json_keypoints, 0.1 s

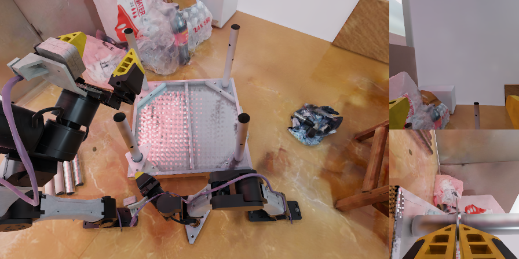R 120 192 147, 74 67 1, 0 -2 100, 2. L 162 140 659, 84 -40 36, -41 -91 -4, 94. Camera -145 4 900, 51 -2 -86, -4 -100 0
{"right": {"points": [31.4, 111.6, 144.9, 120.3, 192.5, 135.6, 120.3, 192.0, 157.5]}, "left": {"points": [61.1, 187.3, 615.7, 139.1, 88.0, 656.8, 185.6, 191.5, 661.7]}}

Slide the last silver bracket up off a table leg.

{"right": {"points": [33.7, 108.8, 203.0, 122.5, 189.9, 199.0, 122.3, 188.7, 218.9]}, "left": {"points": [61.2, 187.2, 615.7, 138.9, 87.5, 656.7, 185.8, 191.7, 661.8]}}
